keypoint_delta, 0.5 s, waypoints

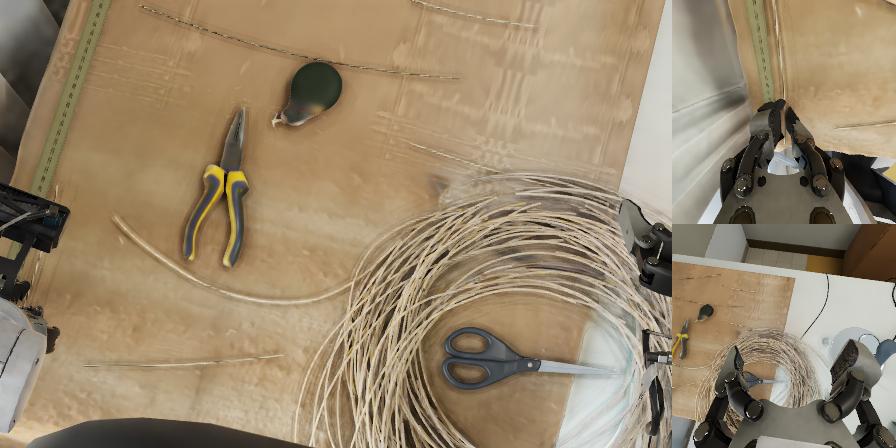R 285 828 202, 7 59 80, 100 -1 -8, 121. L -298 1036 150, -12 95 29, 93 21 -30, 1. Camera 1060, 0 97 22, 100 0 0

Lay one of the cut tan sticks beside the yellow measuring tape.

L500509499494498501503500498
